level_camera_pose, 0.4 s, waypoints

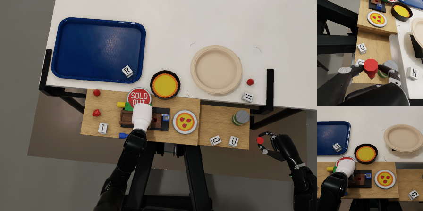R 394 1114 108, -69 68 24, 8 -27 96, 25, tips 0 101 182, 1 141 180, -8 100 123, -30 101 120, -51 110 120. L -41 1199 209, 26 97 1, 9 -3 100, 12, tips 12 112 183, 11 142 183, 14 106 127, 37 110 123, 59 116 121. Camera 1233, 0 98 22, 100 0 0
R599779277431568524508473596025t500500500i500500500m500500500r500500500l500500500 L490800302526597501509497600012t500500500i500500500m500500500r500500500l500500500

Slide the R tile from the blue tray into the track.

R599779277431568524508474596009i500499500 L486791308528596507497494600054t501492503i501519502
